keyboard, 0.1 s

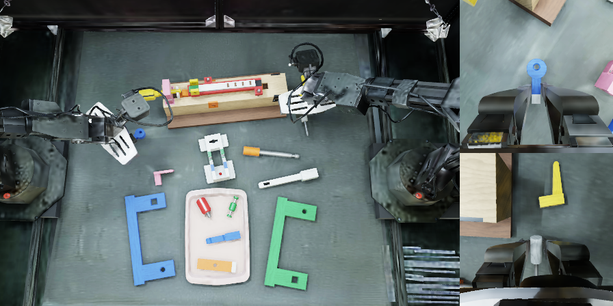R 197 954 356, -2 99 16, 99 -1 17, 14. L -232 950 279, 26 94 20, 61 0 -79, 10. Camera 993, 1 97 25, 100 -1 0

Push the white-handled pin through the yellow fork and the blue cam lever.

R> x14 L> x10
